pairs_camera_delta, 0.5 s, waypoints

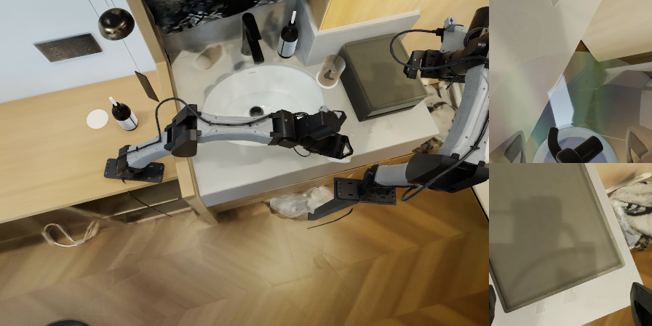R 491 -252 776, 3 -19 98, 100 9 -1, 98. L 287 -42 864, 79 19 59, 55 20 -81, 68. Camera 980, 2 -30 -95

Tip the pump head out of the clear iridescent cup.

R: position x=+0 y=+0 z=+0 | L: position x=-10 y=+7 z=+14 rotation rx=-29.8 ry=-5.1 rz=+3.6 grip=-41
